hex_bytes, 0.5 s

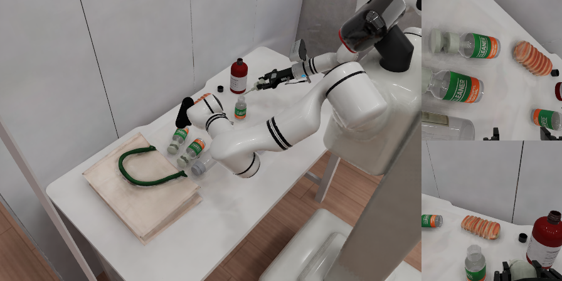R 196 846 1096, -81 53 23, 25 -4 97, 37. L 32 875 881, 13 79 60, 30 -61 74, 62. Camera 974, 0 73 68, 100 0 0

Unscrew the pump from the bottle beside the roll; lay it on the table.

61874C8075A395D9757738746C56E490377E397013
